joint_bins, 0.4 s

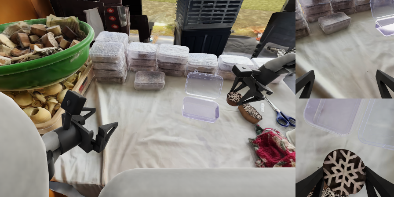R joints -58 78 -62 -102 22 -2 -67, 446 -265 66, -2 47 -88, 100 7 1, 56. L joints -73 107 -118 -133 46 -27 -2, 318 195 114, 77 -52 -37, -57 -82 -2, 89. Torso joints 520. Base. Camera 62 60 455, 70 1 -71, 0 -100 -1

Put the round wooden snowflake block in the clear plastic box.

118 149 108 88 130 133 139 139 128 128 128 128 128 128 128 253 128 128 128 128
